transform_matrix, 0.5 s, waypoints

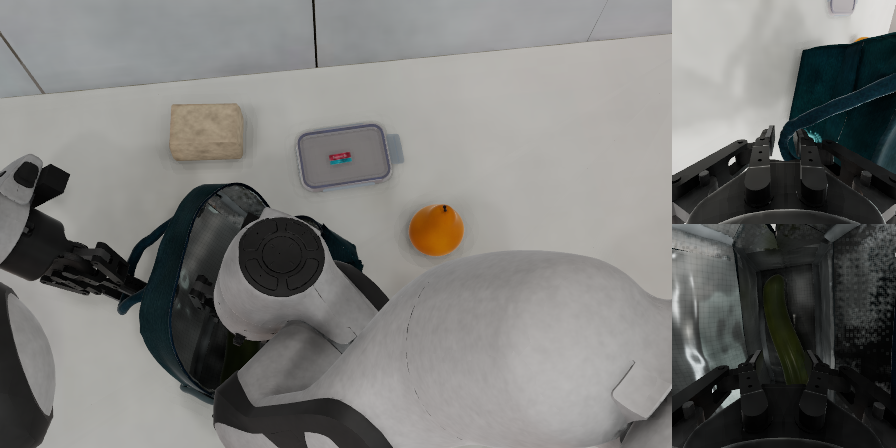R 340 103 86, 10 19 -98, -47 -86 -21, 51. L 399 241 80, -27 -65 -71, -11 -71 70, 24. Camera 99 20 1017, 35 -4 -93, -11 -99 0
right matrix: 0.879 -0.467 0.097 0.340 -0.476 -0.858 0.192 0.103 -0.007 -0.215 -0.977 0.086; gripper: 0.051
left matrix: 0.955 -0.110 -0.275 0.399 -0.269 -0.708 -0.652 0.241 -0.123 0.697 -0.706 0.080; gripper: 0.024

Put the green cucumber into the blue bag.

right matrix: 0.334 -0.939 0.081 0.350 -0.942 -0.329 0.072 0.109 -0.041 -0.100 -0.994 0.098
